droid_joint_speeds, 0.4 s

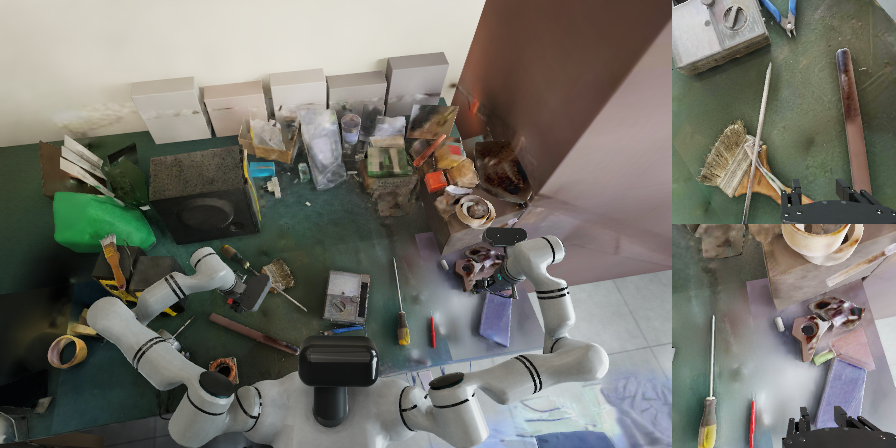R joints 28 49 -84 -85 -95 -108 193, 315 -421 187, 13 0 -99, 0 -100 0, 35. L joints -45 -58 122 103 94 80 -113, 319 243 83, 10 -9 -99, -88 46 -13, 47. Camera -98 2 1243, 51 -1 -86, 0 -100 1

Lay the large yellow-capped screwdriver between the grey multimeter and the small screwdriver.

[0.00, 0.00, 0.00, 0.00, 0.00, 0.00, 0.00, 0.44, -0.05, -0.21, -0.24, -1.42, -0.24, -0.10, 1.67, 0.26]
